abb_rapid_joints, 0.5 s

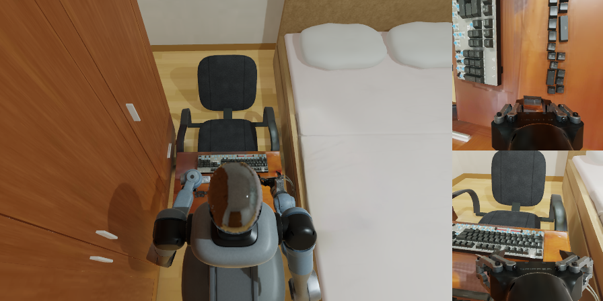R joints -89 80 30 116 6 -31 -5, 410 -205 140, 79 13 -60, 15 -99 -2, 104. L joints 64 -74 -15 -106 85 22 82, 368 222 60, 25 11 -96, -97 -4 -25, 34. Camera -166 15 1526, 46 1 -89, -1 -100 -1
T_ROB_R: MoveAbsJ [-88.7,80.3,30.2,115.8,6.3,-30.7,-4.7], vmax, fine, tool0;
T_ROB_R: g_MoveTo 103.6;
T_ROB_L: MoveAbsJ [63.6,-74.0,-14.8,-106.3,85.0,22.5,82.4], vmax, fine, tool0;
T_ROB_L: g_MoveTo 34.4;

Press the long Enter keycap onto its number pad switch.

T_ROB_L: MoveAbsJ [53.1,-73.8,-12.7,-100.4,82.5,21.7,84.8], vmax, fine, tool0;
T_ROB_L: g_MoveTo 29.0;
